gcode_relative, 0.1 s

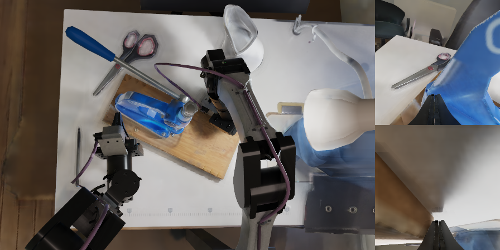R 351 -245 23, -31 -44 -85, 79 -61 3, 0. L 362 60 78, 99 3 -16, 7 -97 23, 0. Camera 212 26 1004, 14 -14 -98, -2 -99 14

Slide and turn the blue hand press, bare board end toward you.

T2 G91 G1 X0.0 Y0.0 Z0.0 A0.1 B0.2 C0.0 S0.0
